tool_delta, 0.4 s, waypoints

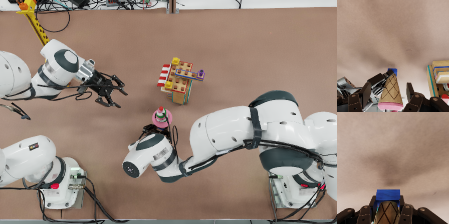R -42 996 298, 28 71 65, -92 -1 40, 40. L -220 878 388, 64 70 -30, 41 1 91, 63. Camera 1038, -1 94 35, 100 1 0

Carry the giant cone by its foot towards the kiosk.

R508498508502503500460 L497500497499500501499
